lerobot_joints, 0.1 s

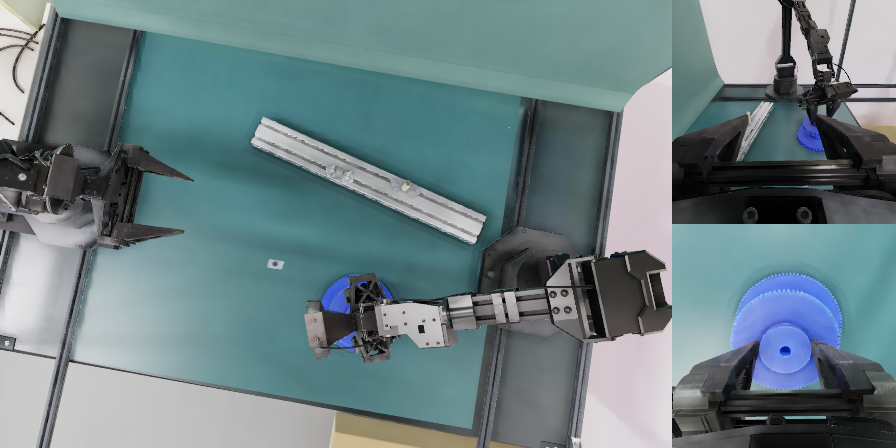R joints 21 2 33 2 44 -1, -127 -135 79, -7 18 -98, 94 35 -1, 55. L joints 1 -53 68 0 -13 -1, 2 176 308, 2 -100 -3, -100 -2 1, 73. Camera -68 -87 1115, 10 2 -99, 18 -98 0
{"right_j1.pos": 20.5, "right_j2.pos": 2.1, "right_j3.pos": 32.9, "right_j4.pos": 2.0, "right_j5.pos": 44.0, "right_j6.pos": -1.5, "right_grip.pos": 75, "left_j1.pos": 0.7, "left_j2.pos": -53.5, "left_j3.pos": 67.7, "left_j4.pos": 0.3, "left_j5.pos": -12.8, "left_j6.pos": -0.9, "left_grip.pos": 99}

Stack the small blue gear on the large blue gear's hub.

{"right_j1.pos": 20.0, "right_j2.pos": 3.7, "right_j3.pos": 33.3, "right_j4.pos": 2.0, "right_j5.pos": 43.9, "right_j6.pos": -2.1, "right_grip.pos": 20, "left_j1.pos": 0.7, "left_j2.pos": -53.5, "left_j3.pos": 67.7, "left_j4.pos": 0.3, "left_j5.pos": -12.8, "left_j6.pos": -0.9, "left_grip.pos": 99}
